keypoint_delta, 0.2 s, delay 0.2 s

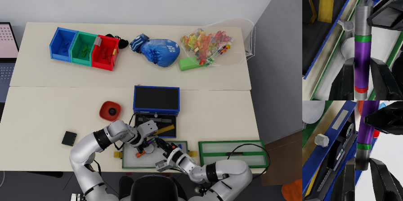R 44 921 196, -66 36 66, -43 -90 6, 15. L -3 929 185, 43 90 -3, 45 -25 -86, 16. Camera 1018, 2 93 37, 100 -2 0

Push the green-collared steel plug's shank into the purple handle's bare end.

R505496501480485488493511486 L499497495506496520522487493
